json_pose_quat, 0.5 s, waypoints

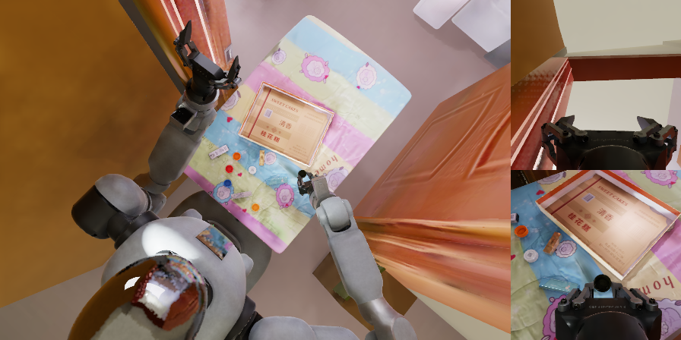R 405 -75 73, 25 44 -87, 86 -50 0, 29. L 376 234 747, 30 -7 95, 8 -99 -10, 102. Camera 200 -11 1329, 8 6 -99, 65 -76 1
{"right": {"position": [0.405, -0.075, 0.073], "rotation": [0.131, -0.837, -0.481, -0.223], "gripper": 0.029}, "left": {"position": [0.376, 0.234, 0.747], "rotation": [0.046, -0.149, 0.042, -0.987], "gripper": 0.102}}

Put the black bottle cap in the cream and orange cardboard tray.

{"right": {"position": [0.458, -0.029, 0.073], "rotation": [0.131, -0.838, -0.481, -0.224], "gripper": 0.000}, "left": {"rotation": [0.045, -0.149, 0.043, -0.987]}}
